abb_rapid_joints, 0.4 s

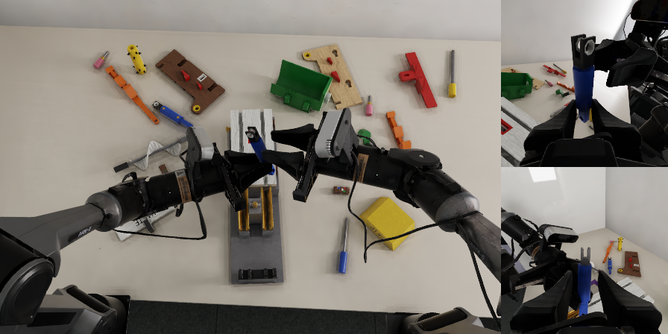R joints 21 82 -44 -77 -53 63, 272 -8 263, 28 93 -24, 93 -32 -15, 32. L joints -28 90 -29 52 -58 -51, 262 10 209, 39 -91 -14, -81 -41 42, 19. Camera -3 12 840, 38 3 -93, 5 -100 -1
T_ROB_R: MoveAbsJ [20.8,81.9,-44.0,-77.4,-52.9,62.9], vmax, fine, tool0;
T_ROB_R: g_MoveTo 32.4;
T_ROB_L: MoveAbsJ [-28.0,90.4,-29.2,51.5,-58.5,-50.9], vmax, fine, tool0;
T_ROB_L: g_MoveTo 19.4;

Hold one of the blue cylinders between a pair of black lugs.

T_ROB_R: MoveAbsJ [17.4,76.0,-39.5,-76.7,-48.4,66.5], vmax, fine, tool0;
T_ROB_R: g_MoveTo 33.2;
T_ROB_L: MoveAbsJ [-30.2,88.4,-29.7,46.7,-48.4,-49.3], vmax, fine, tool0;
T_ROB_L: g_MoveTo 5.5;
